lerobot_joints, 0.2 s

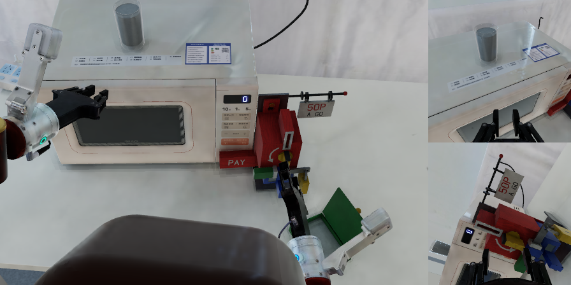R joints -7 15 -24 -105 74 -16 -8, 521 -123 153, 99 15 1, 7 -41 -91, 52. L joints -63 74 60 -115 -92 28 22, 570 237 300, 86 -30 -42, -34 -94 -1, 21. Camera -46 -22 939, 63 5 -78, 8 -100 0
{"right_j1.pos": -6.9, "right_j2.pos": 15.0, "right_j3.pos": -24.3, "right_j4.pos": -105.5, "right_j5.pos": 73.9, "right_j6.pos": -16.4, "right_j7.pos": -7.5, "right_grip.pos": 74, "left_j1.pos": -63.4, "left_j2.pos": 74.1, "left_j3.pos": 60.4, "left_j4.pos": -115.4, "left_j5.pos": -91.8, "left_j6.pos": 27.7, "left_j7.pos": 21.6, "left_grip.pos": 30}

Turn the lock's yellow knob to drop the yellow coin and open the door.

{"right_j1.pos": -8.8, "right_j2.pos": 12.9, "right_j3.pos": -22.7, "right_j4.pos": -105.2, "right_j5.pos": 81.7, "right_j6.pos": -15.8, "right_j7.pos": -3.5, "right_grip.pos": 79, "left_j1.pos": -63.4, "left_j2.pos": 74.1, "left_j3.pos": 60.4, "left_j4.pos": -115.4, "left_j5.pos": -91.9, "left_j6.pos": 27.6, "left_j7.pos": 21.6, "left_grip.pos": 28}
